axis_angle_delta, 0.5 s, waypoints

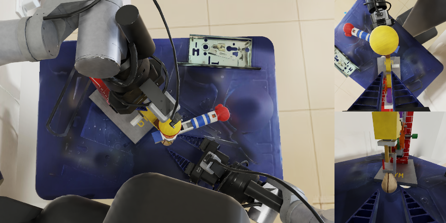R 259 12 57, 27 96 -12, 96 -27 1, 44. L 293 85 312, -16 -30 -94, -87 49 -1, 17. Camera 138 -1 1166, 18 5 -98, 28 -96 0

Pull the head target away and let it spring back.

right position: -2.3 -4.3 3.5; rotation: -0.60 0.79 -0.10 12.6; gripper: 4.4
left position: 0.0 0.0 0.0; gripper: 1.6
